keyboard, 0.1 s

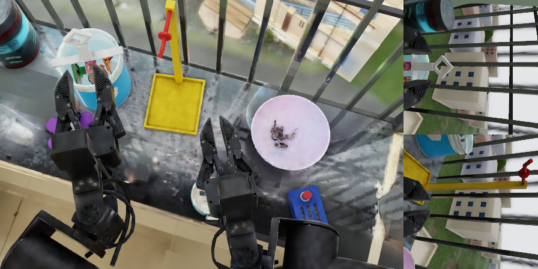R 26 755 243, -16 28 95, 98 -4 18, 15. L -194 679 303, -21 17 96, 98 0 21, 39. Camera 891, 0 96 29, 100 0 0

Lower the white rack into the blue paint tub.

esc
